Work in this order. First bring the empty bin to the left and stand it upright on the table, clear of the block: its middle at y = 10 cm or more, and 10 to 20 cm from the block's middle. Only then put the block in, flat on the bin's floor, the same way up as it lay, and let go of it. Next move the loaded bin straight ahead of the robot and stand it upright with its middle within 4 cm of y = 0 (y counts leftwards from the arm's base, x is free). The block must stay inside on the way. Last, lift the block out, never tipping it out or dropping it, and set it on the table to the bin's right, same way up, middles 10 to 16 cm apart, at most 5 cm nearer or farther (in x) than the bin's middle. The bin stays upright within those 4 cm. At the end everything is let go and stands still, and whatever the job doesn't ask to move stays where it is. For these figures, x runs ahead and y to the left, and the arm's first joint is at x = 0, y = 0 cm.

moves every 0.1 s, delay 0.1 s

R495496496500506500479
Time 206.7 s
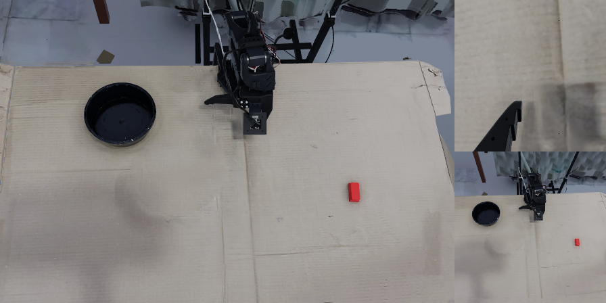C565 R529692350510588454401514505114

R489492493500513499479
R483490492502518498464
R481489490502520498476
R480489491502521498464
R479489493502521497476
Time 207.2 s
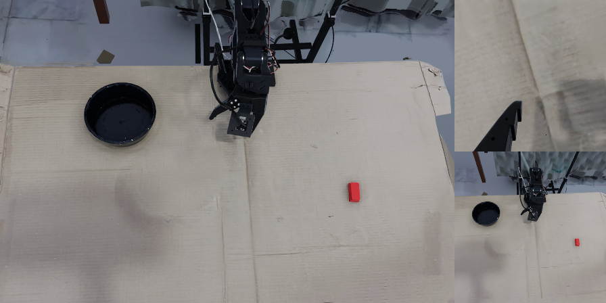C565 R522687346500588453405515528071

R478489495501521498469
R477490495501520498480
R476491498501520498488
R475492501500521498500
R475493504500521498500
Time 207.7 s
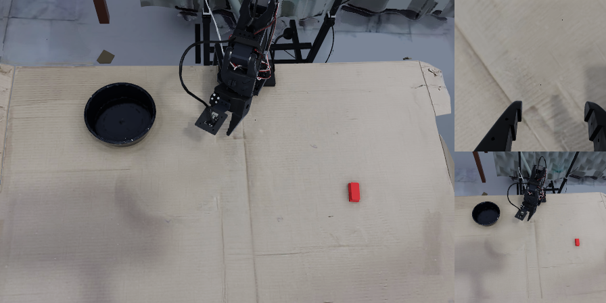C565 R511681344487589456420518558035

R475494506500521498500
R476496510501521498500
R476497512501521498500
R477498514501521498500
R478499516501520498500
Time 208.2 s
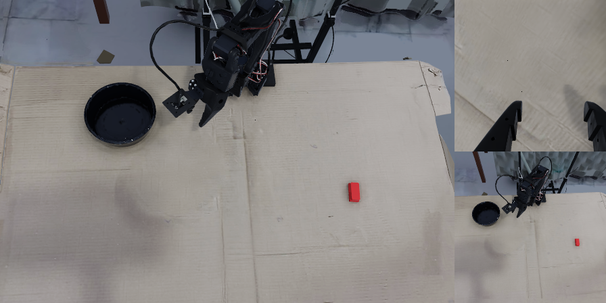C565 R498678348474589462445519581035

R478499517500521498500
R477500517500521498500
R477500518500521499500
R476500519500521499500
R474499519499521499500
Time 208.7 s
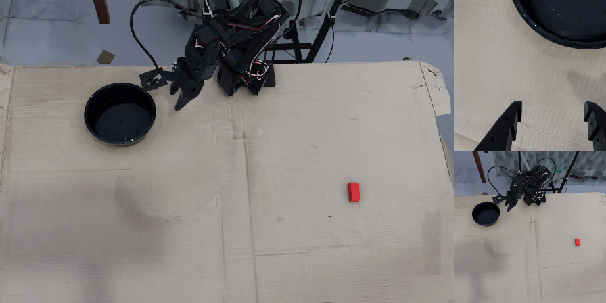C565 R487678357466590473476519595035

R474500520499521499500
R475501520499519499500
R477501519500517499500
R482501515499513499500
R486503512499510499500
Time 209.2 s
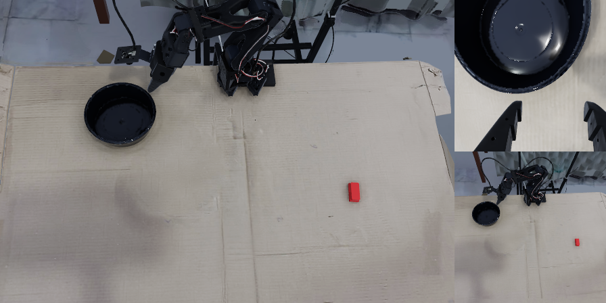C565 R475677367460590485507520598035

R488505511499509500500
R490505509499508500500
R491504508499507499500
R492504507500506499500
R495503505499504500500
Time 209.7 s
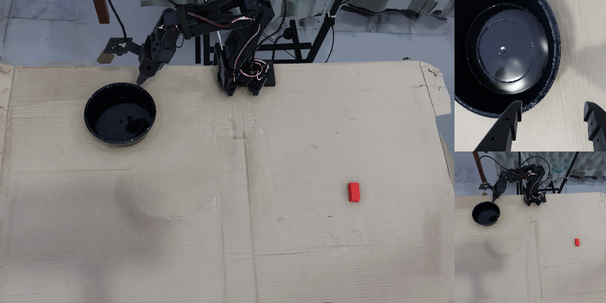C565 R471678371459590488516520597035

R497505503499503500500
R498507502
R499509501
R500509502
R501506502
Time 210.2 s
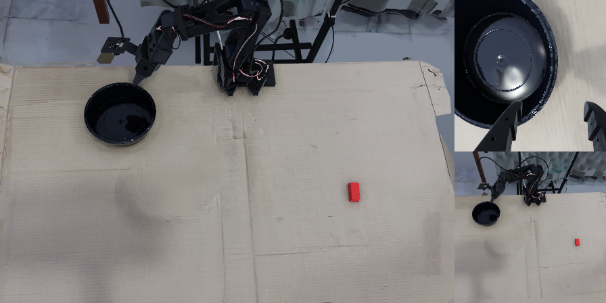C565 R469680371457589489518521596035

R500503502
R500502502
R500502502
R500503501
R500502501
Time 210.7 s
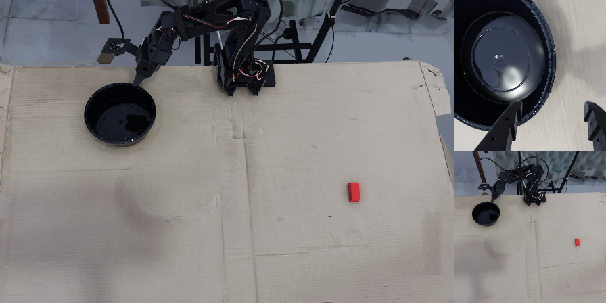C565 R469680371457590489519521596035

hold
hold
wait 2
R496506502500502500500
R492511504500503500500
R492518505500504499500
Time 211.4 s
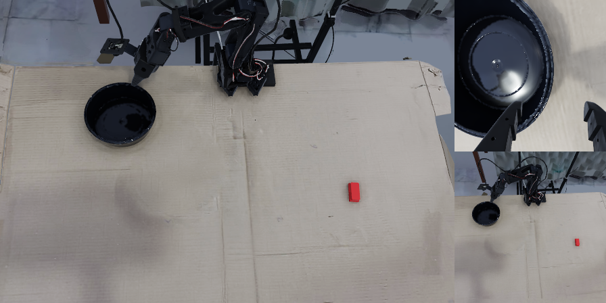C565 R468682372457590490521521596035

R492521505500503500500
R496520504
R499518502
R500515500500501499500
R501513500
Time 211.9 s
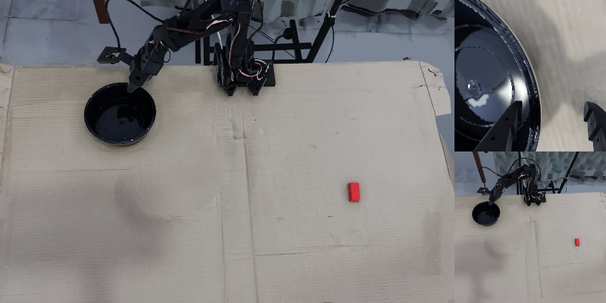C565 R465692374456590492525521594035

R500507500500500500465
R500502501500500500465
R500500501500500500478
hold
hold
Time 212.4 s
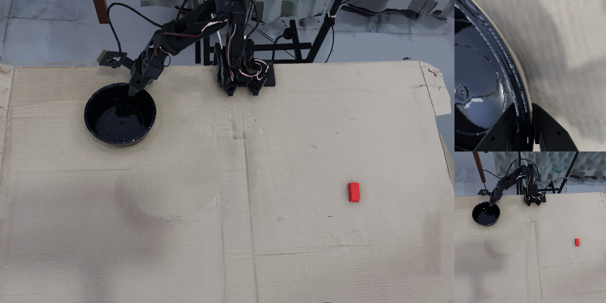C565 R465694374457590492526521594003

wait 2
R500490500
R500480499
R504472496500497502498
R508467493500495503498
R505479494500496503498
R499491495499498504498
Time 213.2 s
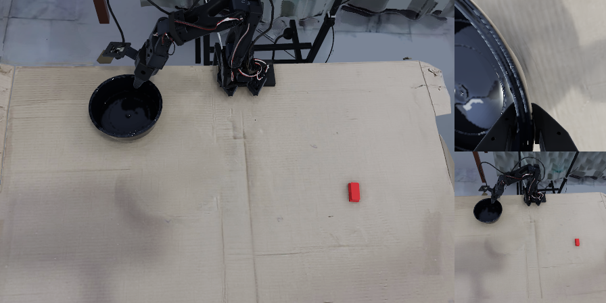C565 R469686374460591491525520595003

R498496497
R499496497
R499497497
R499497497
R500498498
R499498499
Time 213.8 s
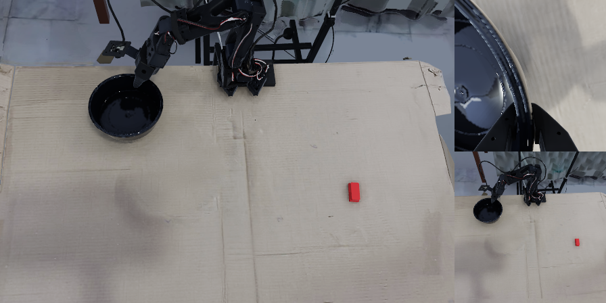C565 R469685373459591491523520595003

hold
hold
R507500491500494500498
R515500482500488500498
R522501477500485499498
R524501476500484499498
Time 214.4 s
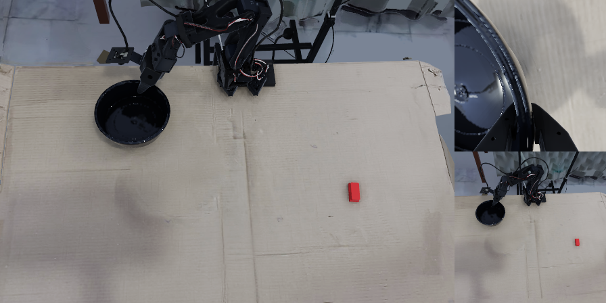C565 R472684368458590486513521597003

R527502477500482499498
R528502479500481500498
R528501481500481500498
R528501483501481499498
R528501484501481499498
